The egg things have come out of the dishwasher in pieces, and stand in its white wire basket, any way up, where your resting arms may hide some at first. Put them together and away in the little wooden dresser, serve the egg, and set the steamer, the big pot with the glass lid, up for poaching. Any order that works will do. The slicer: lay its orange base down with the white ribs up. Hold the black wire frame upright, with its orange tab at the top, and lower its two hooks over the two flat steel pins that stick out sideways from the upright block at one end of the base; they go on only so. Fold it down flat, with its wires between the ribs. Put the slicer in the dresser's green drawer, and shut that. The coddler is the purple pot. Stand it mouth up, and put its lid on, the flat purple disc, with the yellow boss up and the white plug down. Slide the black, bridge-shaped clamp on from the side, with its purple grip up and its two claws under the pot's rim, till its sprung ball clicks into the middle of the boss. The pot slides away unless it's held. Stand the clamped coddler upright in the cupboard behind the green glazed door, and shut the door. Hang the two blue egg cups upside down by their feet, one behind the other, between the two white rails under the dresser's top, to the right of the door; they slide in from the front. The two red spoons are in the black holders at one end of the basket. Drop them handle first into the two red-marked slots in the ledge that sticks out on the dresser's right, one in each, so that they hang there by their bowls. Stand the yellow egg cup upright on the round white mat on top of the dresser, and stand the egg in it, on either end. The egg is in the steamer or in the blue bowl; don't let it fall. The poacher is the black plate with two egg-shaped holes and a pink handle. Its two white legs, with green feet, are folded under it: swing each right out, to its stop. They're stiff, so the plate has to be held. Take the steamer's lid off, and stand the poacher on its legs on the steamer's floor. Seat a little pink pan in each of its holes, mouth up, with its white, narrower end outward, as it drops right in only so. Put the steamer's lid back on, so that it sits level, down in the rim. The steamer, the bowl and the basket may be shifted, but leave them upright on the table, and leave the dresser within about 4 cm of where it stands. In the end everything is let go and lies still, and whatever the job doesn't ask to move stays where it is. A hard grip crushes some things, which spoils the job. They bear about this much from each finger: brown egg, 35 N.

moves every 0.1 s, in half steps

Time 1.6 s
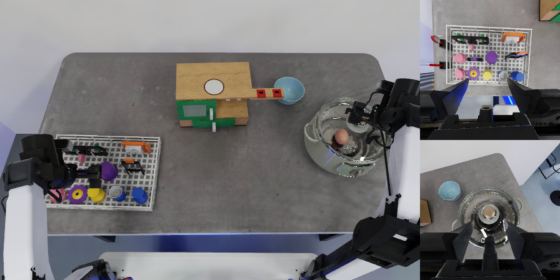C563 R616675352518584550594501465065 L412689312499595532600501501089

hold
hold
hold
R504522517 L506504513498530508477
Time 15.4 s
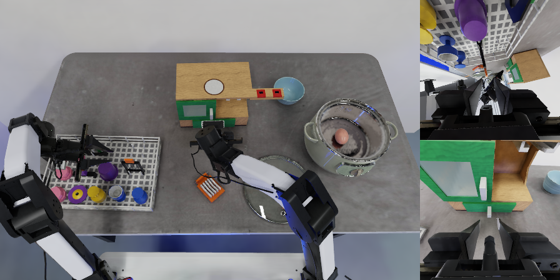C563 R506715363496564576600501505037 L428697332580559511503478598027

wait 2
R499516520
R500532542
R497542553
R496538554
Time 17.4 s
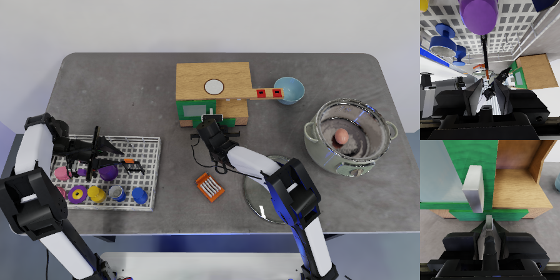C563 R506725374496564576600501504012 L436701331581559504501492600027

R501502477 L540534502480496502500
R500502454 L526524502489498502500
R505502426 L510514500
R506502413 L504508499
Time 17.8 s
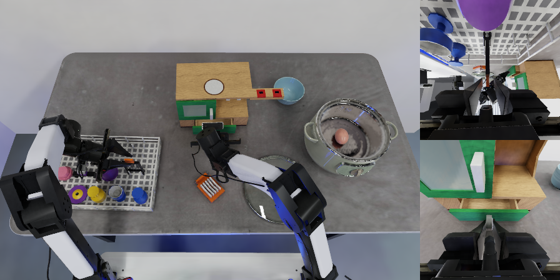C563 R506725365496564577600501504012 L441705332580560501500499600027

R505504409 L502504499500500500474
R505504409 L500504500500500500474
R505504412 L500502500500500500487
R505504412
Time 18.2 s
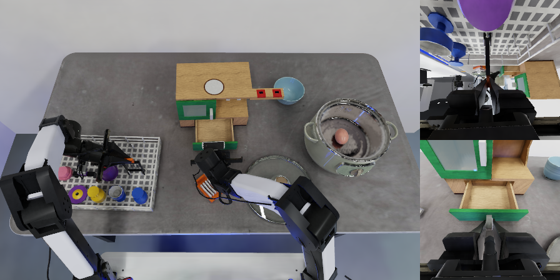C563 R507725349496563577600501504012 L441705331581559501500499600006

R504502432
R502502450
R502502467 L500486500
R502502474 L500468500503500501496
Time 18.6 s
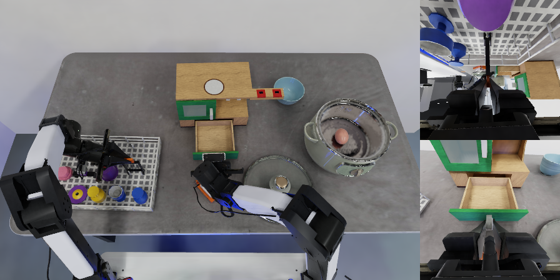C563 R507725341496563577600501504012 L441704331580560501500499600006

R503502483 L503428501507500500496
R502502489 L506396498513500498496
R502502492496500501521 L547410484496496519496
R502502492496500501521 L588442469477492540496
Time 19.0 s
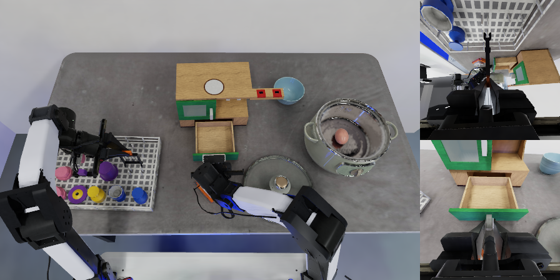C563 R507725340497564577600501504022 L446689330575566502500496600006

R502502492497500499516 L614470468475476551496
R499498496 L608486474482458551496
R505474472 L600512487494440538496
R513450448497500499500 L600536497504432527496
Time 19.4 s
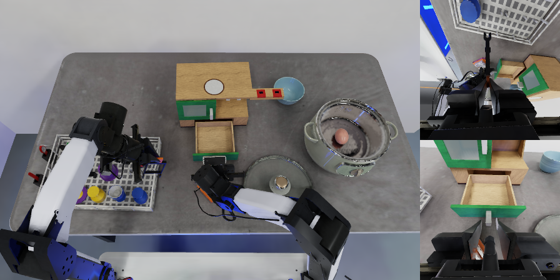C563 R507722336496565576600501505031 L469688324552585509480502598006

R548430440495500496500 L597554496512424504496
R588430442491500494500 L598556494520422484496
R614436458486496490500 L575534492518434473496
R619442472479490488500 L557512497516448470496
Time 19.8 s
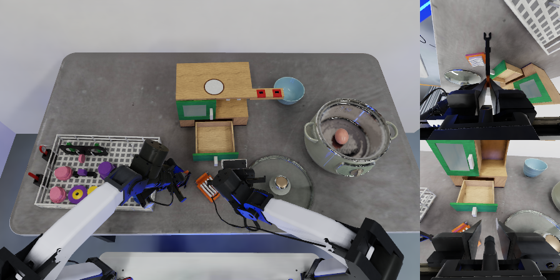C563 R523708327496569572600500505031 L485700319548581535444498583006

R625440487475484488500 L528496505510468479496
R626436493470480489500 L511490509506484488496
R620428480474476494500 L502488511504494495496
R613424463479472498500 L502492506
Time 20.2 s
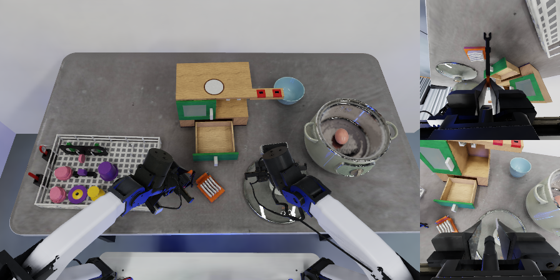C563 R548694326493579561599498514031 L487699319549577542436499577006

R593430448484472501500 L501494504
R576436441489472502500 L501492504
R537464458494480502500 L501494504
R508486480498488501500 L499494503
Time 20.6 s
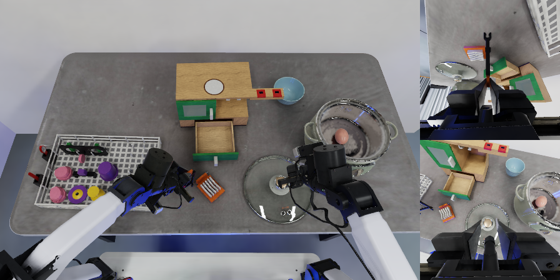C563 R561684318485582556597500525031 L487699319549576542436499577006

R494498495498494501500 L499496503
R496498498
R497498499
R496496501
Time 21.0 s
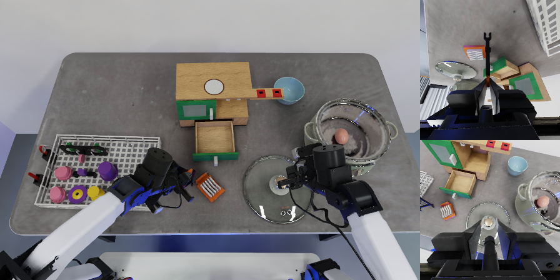C563 R560684317485582555596501526031 L487699320549576543435499576006

R498496501
R498496501
hold
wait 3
L517500515502498499496
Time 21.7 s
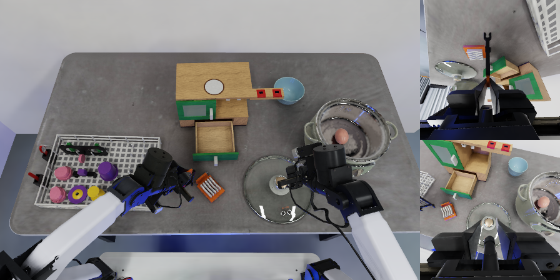C563 R560684318484582555596501527031 L487698320549576543435499576006

L536500528
L549500539502496499496
L551500542
L549500539502496499496
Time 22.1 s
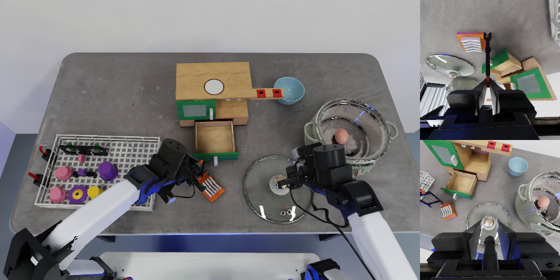C563 R560684318484582555596501527031 L496698328549575544434499575006

L543500534
L527502518
L511502505
L502510499
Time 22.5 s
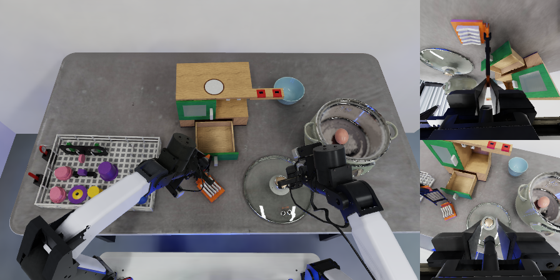C563 R560684318484582555596501527031 L500698331549574545433499574006

L502516499
L502522499
L502526499
L502522499
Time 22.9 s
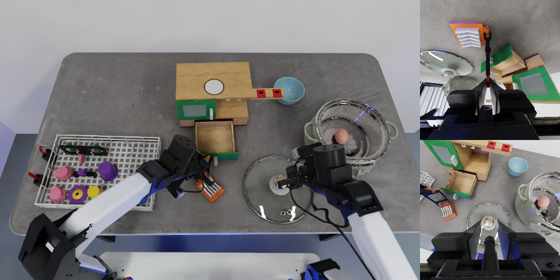C563 R560684318484582555596501527031 L500701331549574545433499574006

L502518499
L501512497
L501510497
L497508495
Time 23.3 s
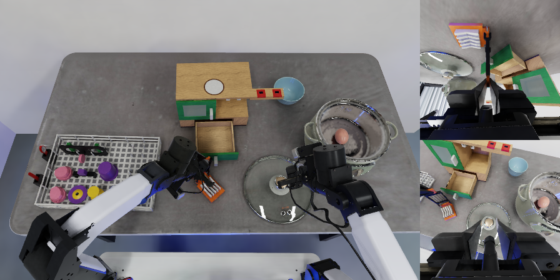C563 R560684318484582555596501527031 L500702331549574545433499574006

L494506492
L494504492
L497502495
L494504492507500495496
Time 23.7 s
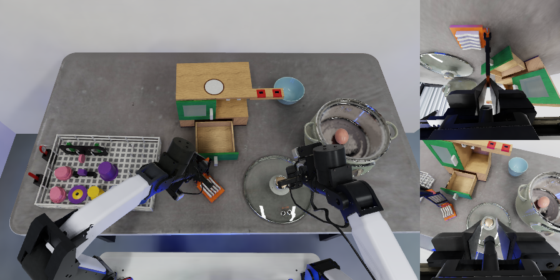C563 R560684318484582555596501527031 L499702330549574546433499574006

L490506490510500490496
L486506487514500485496
L486502487516500481496
L490498490515502483496
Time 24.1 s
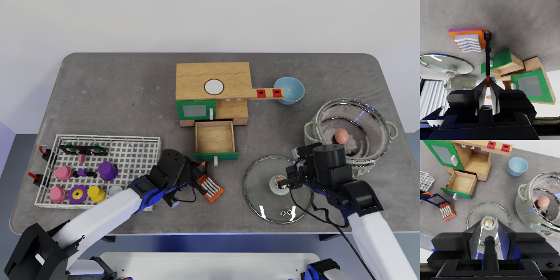C563 R560684318484582555596501527031 L496704328555565552433498574006

L493496493513502486496
L498498497507502493496
hold
hold
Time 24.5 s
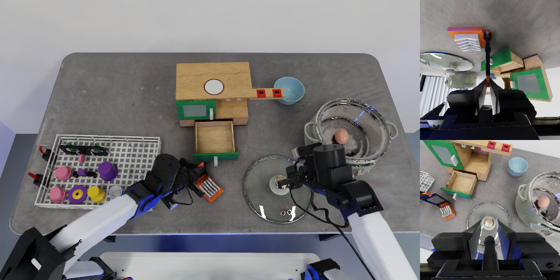C563 R560684318484582555596501527031 L496703327558561554433498574006

hold
hold
L502504499
L502508499
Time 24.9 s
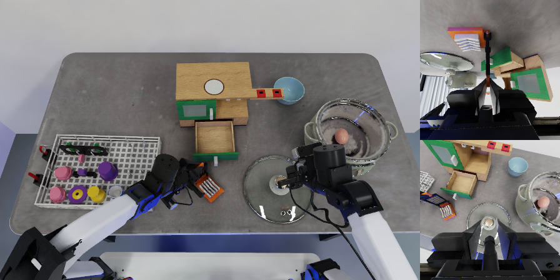C563 R560684318484582555596501527031 L496704327558560554433498574006

L502512499
L502516499
L502512499
L502510499
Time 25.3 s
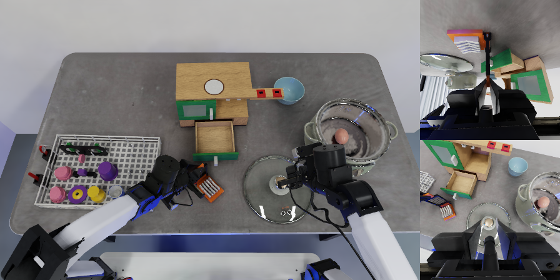C563 R560684318484582555596501527031 L496705327558560554433498574006

L502510499
L502510499
L499508498
L499508498
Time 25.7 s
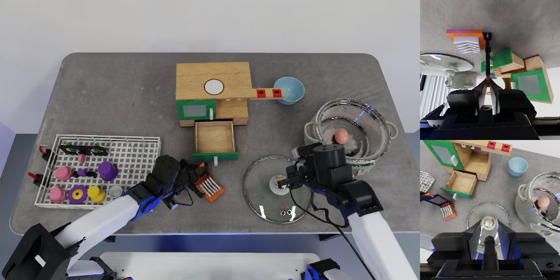C563 R560684318484582555596501527031 L496705328559559555433498574006

L498510497
L498510497
L498508497
L498508497
L498508497
L500500500500500500496
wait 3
L508502490510500510496
L515502480519500521496
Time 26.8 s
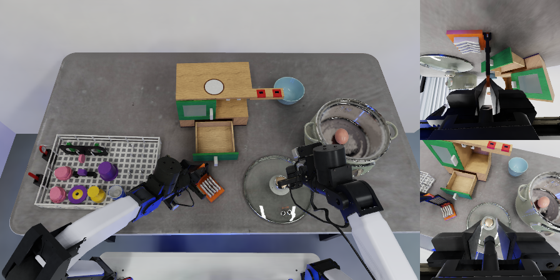C563 R560684318484582555596501527031 L497705327557559557433492574006

L520506472529498528496
L520508472530498530496
L518510473532500532496
L519512475532500532496
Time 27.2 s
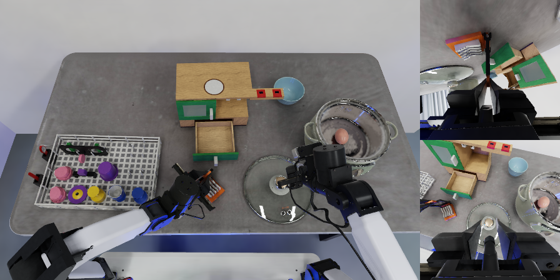C563 R560684318484582555596501527031 L501707322546556569437465570006

L517514476532500532496
L517516476533498531496
L517518479533498531496
L517520479533500531496
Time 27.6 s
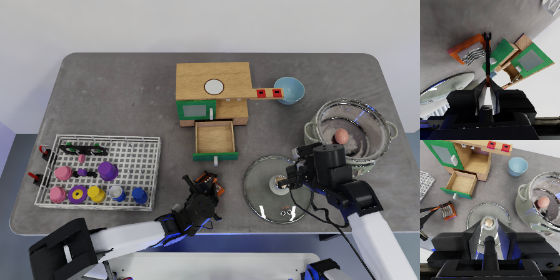C563 R560684318484582555596501527031 L505710318535548581446440559006

L515522480532500532496
L514524481532500532496
L513522484529500528496
L510522486528500527496
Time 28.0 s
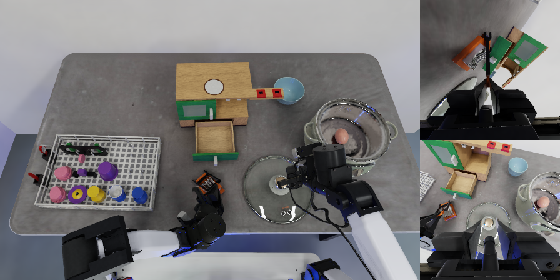C563 R560684318484582555596501527031 L508714314526536589458421545006

L504512492517500517540
L499504496506500508540
L498494501503500501540
L501492502503498498540
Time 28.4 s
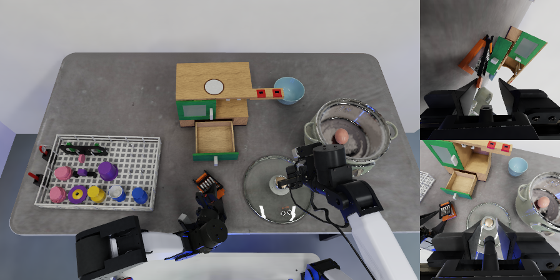C563 R560684318484582555596501527031 L508717313525535590464417542056

L501490502503498498538
L501490502503498498523
L500492500502498499508
L502494499
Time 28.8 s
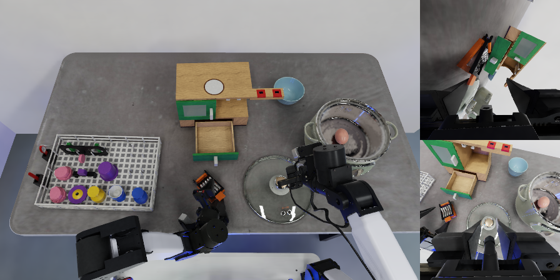C563 R560684318484582555596501527031 L508716313525534591464416541086

L500496500
hold
L495486482
L488474462
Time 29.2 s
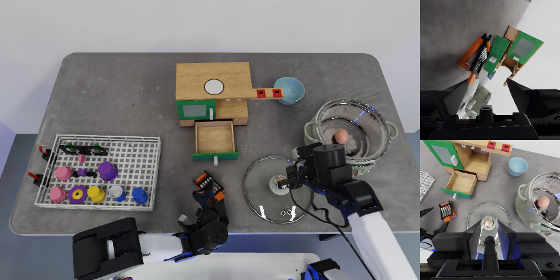C563 R560684318484582555596501527031 L508714311525534591463417541086

R461522514500490500540 L475466464500496507500
R424546531500480500540 L462466477500492514500
R395568531500474500531 L436478534499484534460
R388572524503474501512 L417488581498476550460
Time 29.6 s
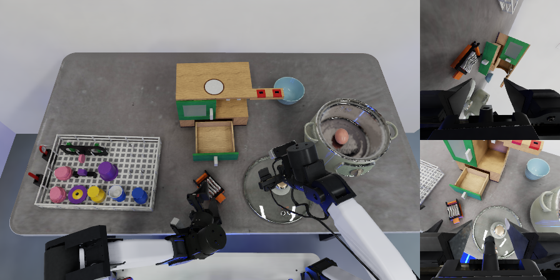C563 R545693321476583551591501541074 L500707312514535592470413538064

R383572510504474502500 L398492602494474558460
R381574500504474502500 L392490597490476560475
R383576481506474501500 L383488588485478559487
R384578468506474501500 L379488578481480557500
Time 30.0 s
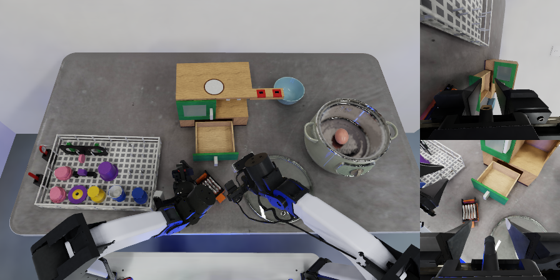C563 R521708319465582546581502559075 L478704331483540590494408540029

R398572458503478501500 L370486565474480554500
R412566456503480501500 L366484556470480552500
R453540474503490501500 L360486540465480548500
R485516493 L355490529464480547500
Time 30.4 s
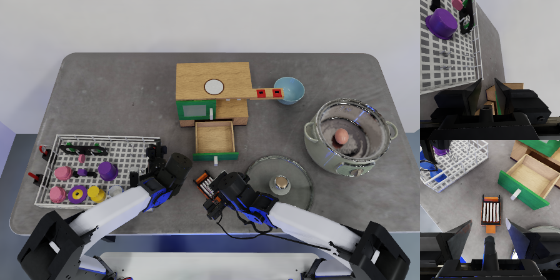C563 R507718311459581542573502569075 L452700342456545578513418555029

R503502505 L350498516459480543500
R505504504 L350502508457480539500
R504506502 L351508496453482535500
R504506502 L353512484451482531500
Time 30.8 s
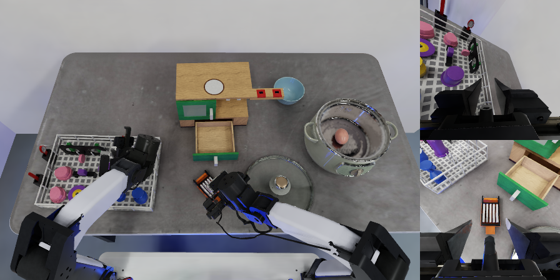C563 R507718312459581542573501568075 L422700343434550557520439577029

R503504501 L356514471448482526500
R503504501 L357514462447480522500
R503504501 L363512449446482517500
L366512439446482513500
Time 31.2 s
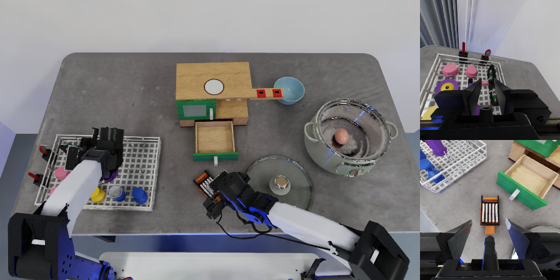C563 R507718312460581543573501568075 L394702335421553529514469594029

L377510431446482506500
L386508426448482502500
L422508440460488498500
L452506458472494498500
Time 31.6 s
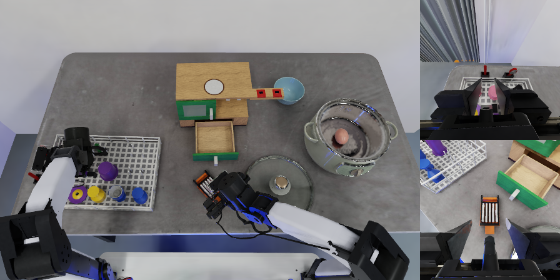C563 R507718312460581543574501568075 L375702322417556505503496600029

L480506482486500497500
L493504493494500499500
L500504500
hold
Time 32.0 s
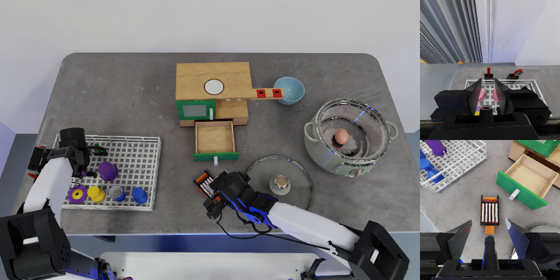C563 R507718312460581543574501568075 L374703321418557502503500600029

hold
R489520512 L480516502499500496500
R479542526 L459530504
R472552534 L447538505499502496500
R467548537 L448536509
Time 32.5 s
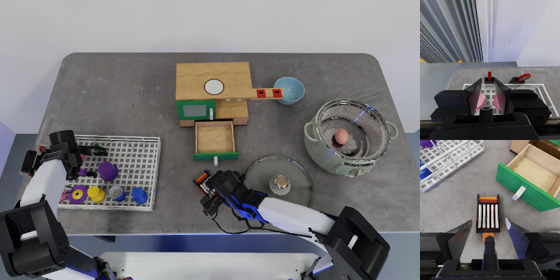C563 R504727316462582543574500567075 L366708320419559501502501600029

R472532526 L462524509
R480518516 L478516508
R486504507 L492508506
R491500504 L495504503
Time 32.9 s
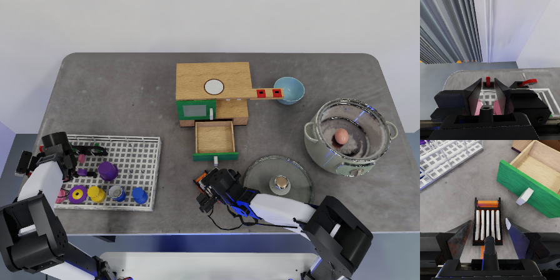C563 R502731319461581543575500567075 L362711321419559502503501600029

R494498502 L498502501502500499472
R494498499 L498502501502500499472
R494498499 L498502501502500499485
R496498498 L498502501500500500493
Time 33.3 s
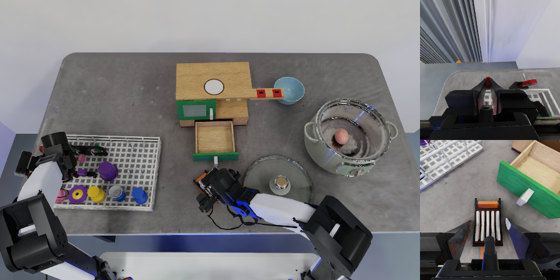C563 R502731319461581543574500567075 L362711321419559502503501600009

R497498499 L500502500499500498493
L500502500499500498493
R497498499500498500460
R500500500500498500460
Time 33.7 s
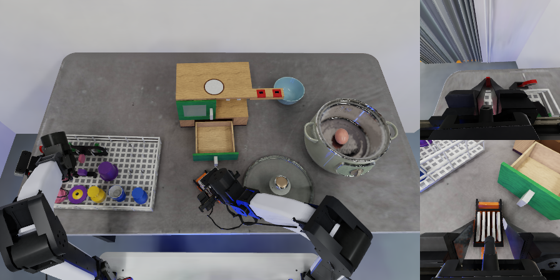C563 R501731319460581543574501568061 L362711321419559502503501600009

R502500499500500500460
R500500500500500500460
R500500500500500500460
R500500500500500500460
